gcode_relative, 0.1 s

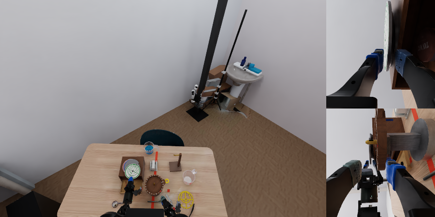R 184 -69 124, 85 52 -7, -6 -4 -100, 35. L 298 154 137, 100 2 -1, -1 0 -100, 17. Camera -54 -70 1204, 71 1 -71, 2 -100 1

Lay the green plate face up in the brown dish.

T1 G91 G1 X0.0 Y0.0 Z0.0 A0.0 B0.0 C0.0 S35.6
T2 G91 G1 X0.0 Y-0.3 Z0.3 A0.0 B0.0 C0.0 S0.0
